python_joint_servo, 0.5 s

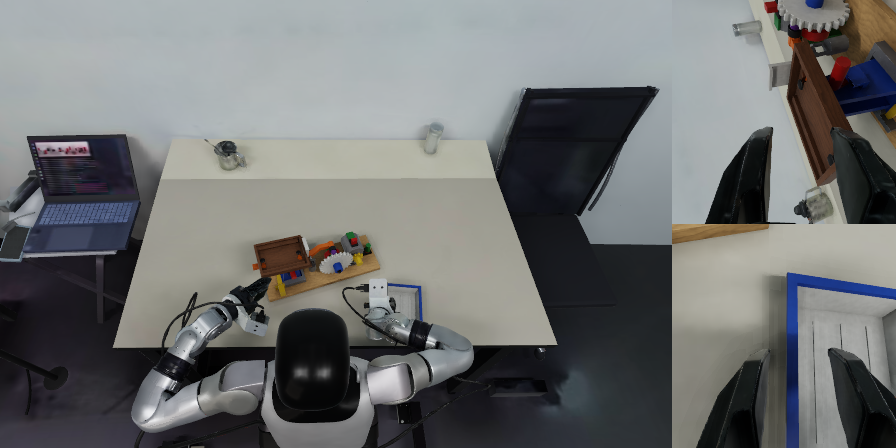R joints -38 -63 59 -31 97 15 -79, 273 -181 46, 67 -25 -70, -9 -96 27, 32. L joints 18 70 21 -38 24 -19 -24, 252 130 184, 72 -60 -36, -17 34 -92, 30. Camera -180 -18 1068, 57 -2 -82, 0 -100 2
right.servo_j([-0.665, -1.101, 1.036, -0.549, 1.688, 0.269, -1.386])
right.gripper.move(0.032)
left.servo_j([0.316, 1.217, 0.369, -0.670, 0.419, -0.338, -0.413])
left.gripper.move(0.030)

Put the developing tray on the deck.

right.servo_j([-0.680, -1.038, 1.047, -0.390, 1.640, 0.276, -1.277])
right.gripper.move(0.031)
left.gripper.move(0.031)
